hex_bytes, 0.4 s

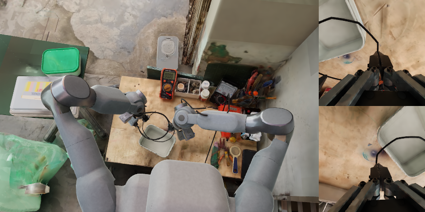R 91 1307 334, -12 99 11, -91 -7 -41, 2. L -56 1310 384, 16 99 5, -66 7 75, 2. Camera 1408, 1 94 33, 100 -1 0

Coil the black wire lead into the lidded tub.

8698B37F778B7D0639FFF7EC71481C89F7F9B73FFF
